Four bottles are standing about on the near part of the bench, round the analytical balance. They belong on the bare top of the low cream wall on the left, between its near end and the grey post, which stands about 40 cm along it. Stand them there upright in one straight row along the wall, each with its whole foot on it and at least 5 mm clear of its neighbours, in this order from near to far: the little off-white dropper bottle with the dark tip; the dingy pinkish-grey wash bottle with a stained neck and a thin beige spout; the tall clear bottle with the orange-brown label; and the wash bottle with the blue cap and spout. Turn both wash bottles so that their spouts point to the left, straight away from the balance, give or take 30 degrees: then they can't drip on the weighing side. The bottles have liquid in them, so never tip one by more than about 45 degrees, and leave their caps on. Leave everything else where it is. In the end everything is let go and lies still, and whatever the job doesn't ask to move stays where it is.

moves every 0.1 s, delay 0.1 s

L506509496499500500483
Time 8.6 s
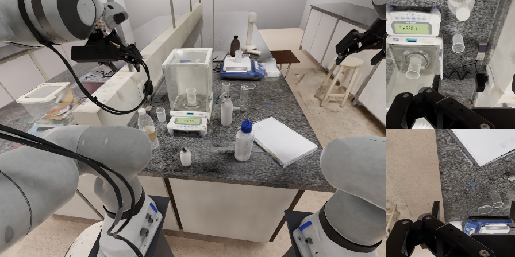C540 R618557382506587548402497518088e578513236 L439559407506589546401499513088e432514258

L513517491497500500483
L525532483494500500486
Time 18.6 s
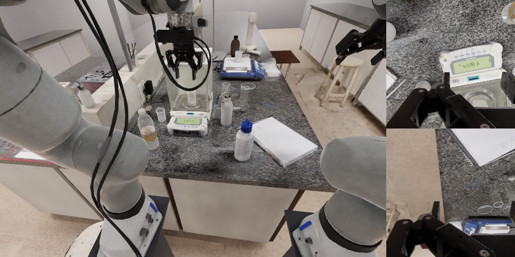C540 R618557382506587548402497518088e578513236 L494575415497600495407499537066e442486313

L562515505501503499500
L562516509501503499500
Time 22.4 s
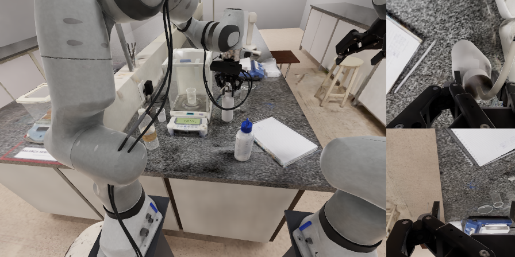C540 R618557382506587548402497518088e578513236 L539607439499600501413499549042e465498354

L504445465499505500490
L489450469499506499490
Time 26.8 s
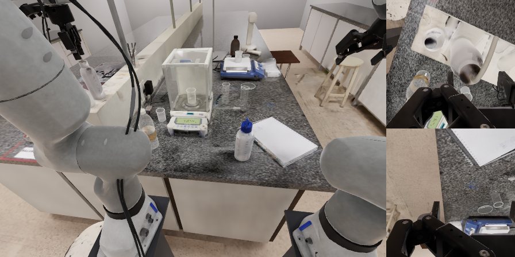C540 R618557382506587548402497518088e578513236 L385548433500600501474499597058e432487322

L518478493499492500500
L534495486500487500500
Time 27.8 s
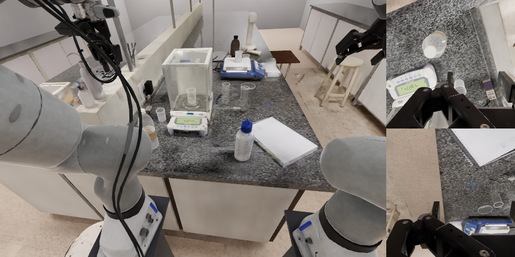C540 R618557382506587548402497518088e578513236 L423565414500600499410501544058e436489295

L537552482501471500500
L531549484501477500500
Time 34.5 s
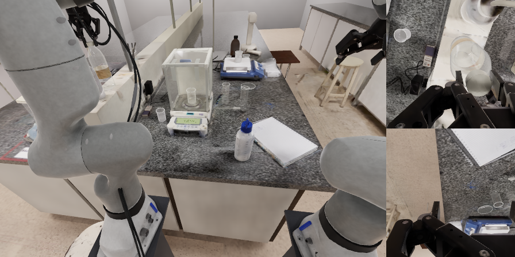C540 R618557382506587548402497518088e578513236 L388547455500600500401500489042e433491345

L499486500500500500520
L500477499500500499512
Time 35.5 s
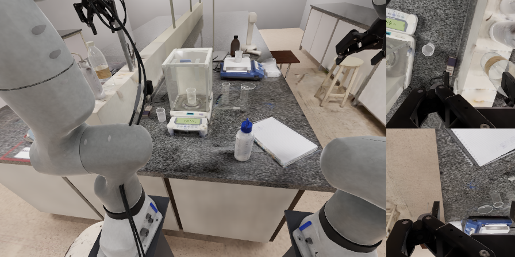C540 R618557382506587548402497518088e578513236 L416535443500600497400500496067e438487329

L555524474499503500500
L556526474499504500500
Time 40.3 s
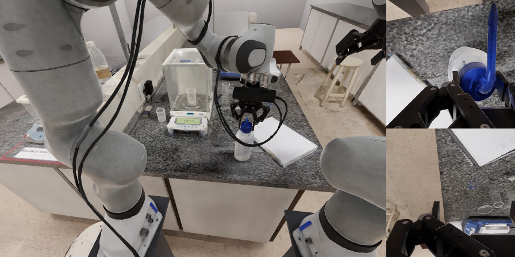C540 R618557382506587548402497518088e578513236 L546614381494598484406500533046e462490336

L500490500500500500460
L500480500
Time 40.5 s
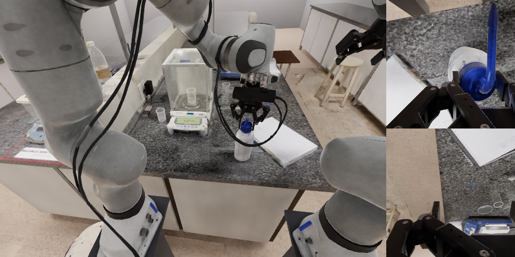C540 R618557382506587548402497518088e578513236 L546614382494598484406500533046e462490335

L494461503500503500490
L489450505500506500490
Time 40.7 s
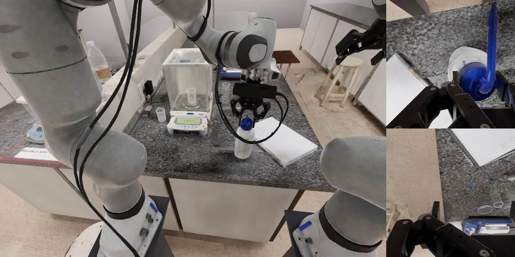C540 R618557382506587548402497518088e578513236 L546609382494599484406500534046e460489332

L475448511499507500490
L467451514499508500490
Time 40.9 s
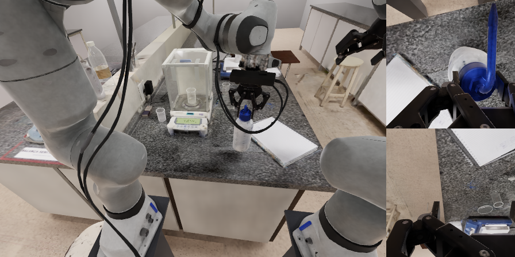C540 R618557382506587548402497518088e578513236 L543598383493599485408500539046e457488327

L457459519499509500490
L454463520499510500490
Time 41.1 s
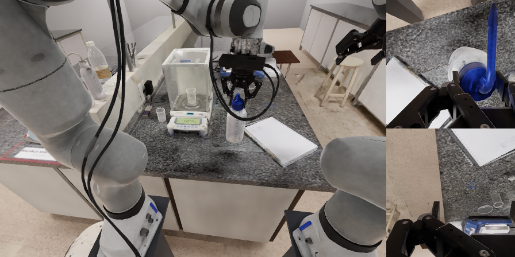C540 R618557382506587548402497518088e578513236 L535588387492599485410500544046e453487321

L450469522499511500490
L448474525500512500490
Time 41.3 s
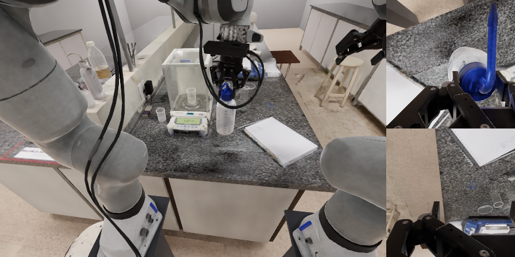C540 R618557382506587548402497518088e578513236 L524581392491598485414500551046e450486317

L446478526500512500490
L446480526500513500490
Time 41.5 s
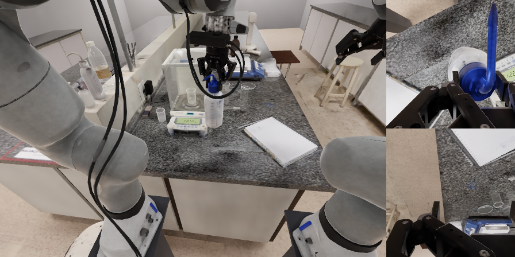C540 R618557382506587548402497518088e578513236 L513575397490599486419500559046e447486314

L446481527500513500490
L446483527500513501490
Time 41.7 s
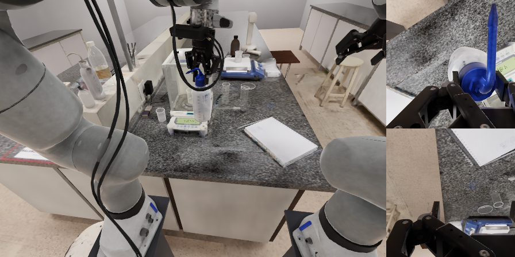C540 R618557382506587548402497518088e578513236 L501571403489599487425500567046e445486312

L446484529500514501490
L446485530500514500490
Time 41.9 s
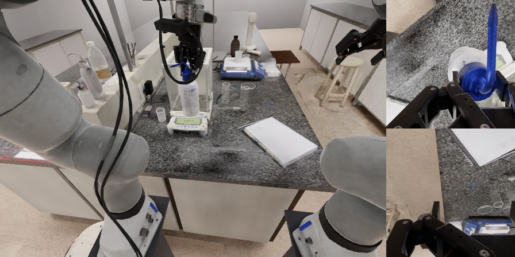C540 R618557382506587548402497518088e578513236 L490568409487599489433500574046e443486311

L446485531500514500490
L447485532500514500490
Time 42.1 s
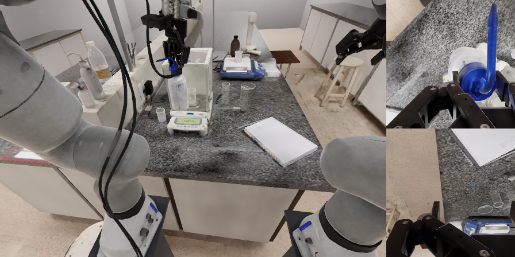C540 R618557382506587548402497518088e578513236 L478565416486599490441500581046e442486312

L450485535500514501490
L451485538499514501490
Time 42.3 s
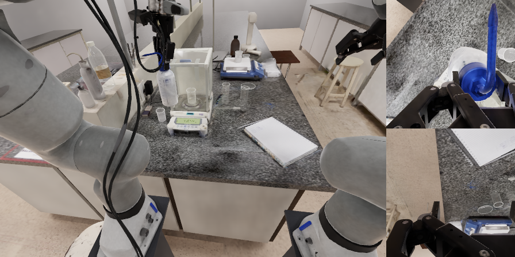C540 R618557382506587548402497518088e578513236 L467562422485599492450499587046e441486314

L453484541499514500490
L454483542499514500490
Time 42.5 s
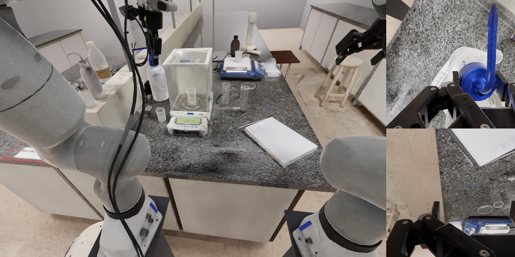C540 R618557382506587548402497518088e578513236 L456559431484599493460500591046e441486318

L457482545500514501490
L461482547500513501490
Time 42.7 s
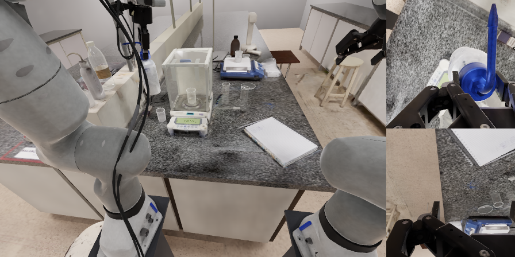C540 R618557382506587548402497518088e578513236 L446556440484599495470500595046e441486324

L462482548500513500490
L460483548499512500490
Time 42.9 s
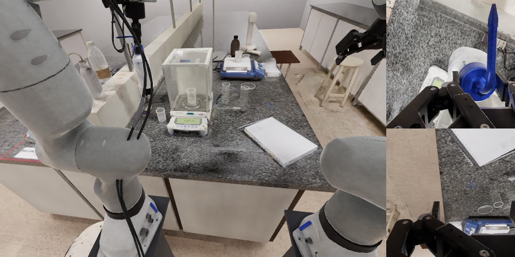C540 R618557382506587548402497518088e578513236 L438552450483598497479499598046e442487332

L456484544499511500490
L453487540499511500490
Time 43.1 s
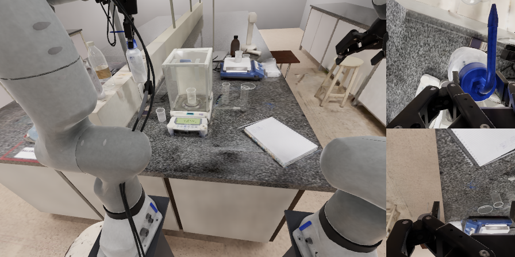C540 R618557382506587548402497518088e578513236 L429549460482598499488499599046e442489341

L448491535500510499490
L445493532500510499490
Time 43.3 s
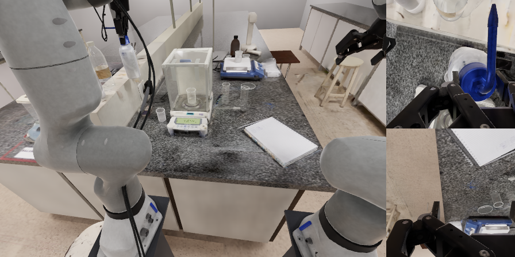C540 R618557382506587548402497518088e578513236 L418547468482598500496499600046e441492349

L449498526499508500490
L453502523499507500490
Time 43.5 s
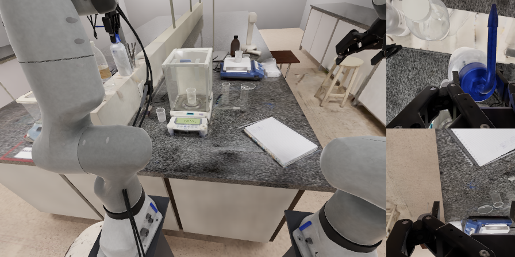C540 R618557382506587548402497518088e578513236 L406546474482598501503499600046e438495356

L467510516500505499490
L476514511500503499490
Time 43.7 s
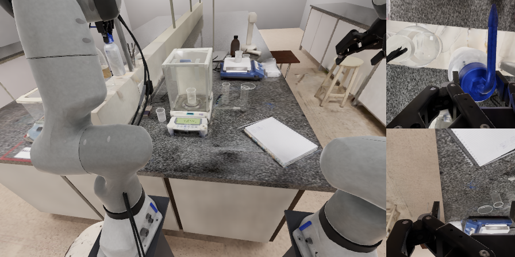C540 R618557382506587548402497518088e578513236 L397548478482598501507500600046e436499362

L491516505
L498515503
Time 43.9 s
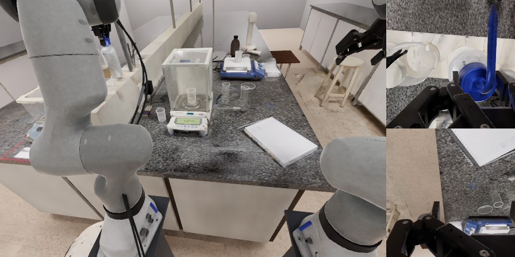C540 R618557382506587548402497518088e578513236 L393552480483598501509501600046e435500364

L501510501
L500506500
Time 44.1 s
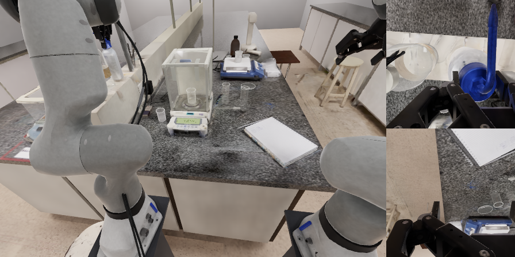C540 R618557382506587548402497518088e578513236 L393554480483599501509501600046e435501364

hold
hold
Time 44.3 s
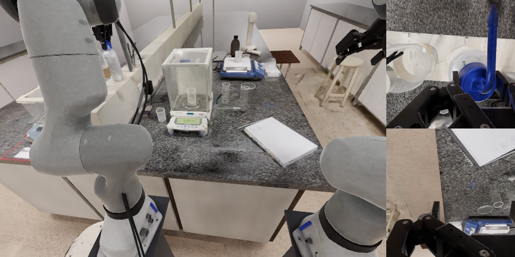C540 R618557382506587548402497518088e578513236 L393555480483599501509500600046e435500364

hold
hold
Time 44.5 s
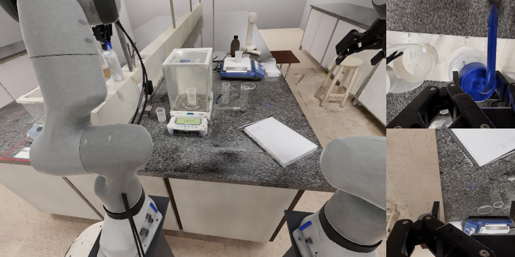C540 R618557382506587548402497518088e578513236 L393555480483599501509500600046e435500364

L500499500500501500540
L500499500500501500540
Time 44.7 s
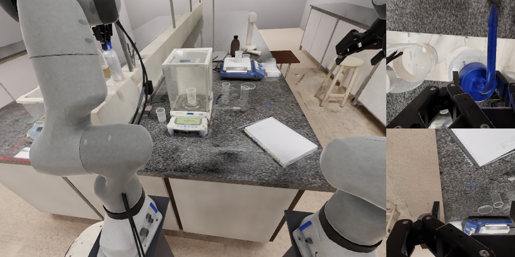C540 R618557382506587548402497518088e578513236 L393555480483599501510500600046e435500364

L499499500500500500540
L499501500500500500534
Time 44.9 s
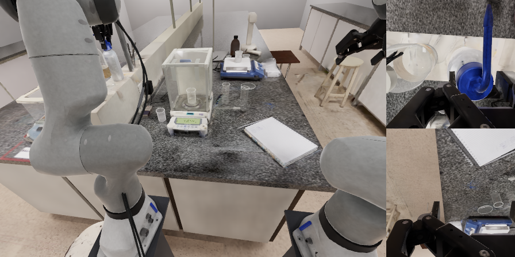C540 R618557382506587548402497518088e578513236 L393555480483599502510500599058e435500364

L500491500500500500526
L501480500500500500517
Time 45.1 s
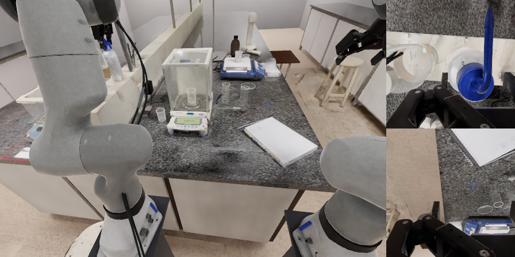C540 R618557382506587548402497518088e578513236 L393555480483599502510500600075e435500364

L500464499500500500509
L500457500
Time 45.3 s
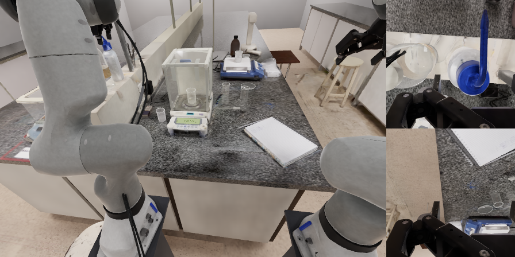C540 R618557382506587548402497518088e578513236 L393549480483598502510499600087e434501364

L502464499
L504473498
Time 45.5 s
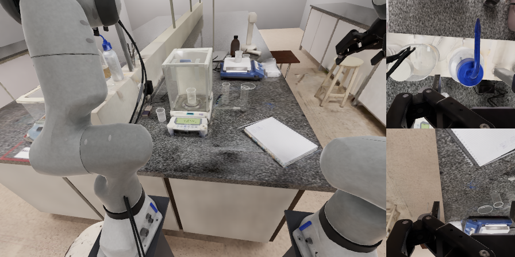C540 R618557382506587548402497518088e578513236 L393540479482598502510499600088e434502366

L514482488
L524483477
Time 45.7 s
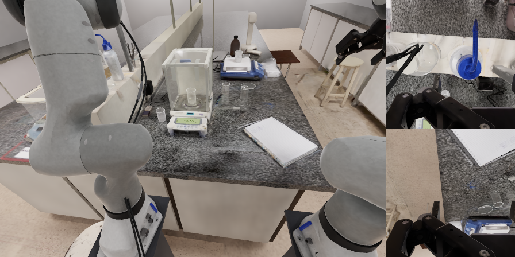C540 R618557382506587548402497518088e578513236 L394535479483598502510500600088e434502366

L532489468
L531495467
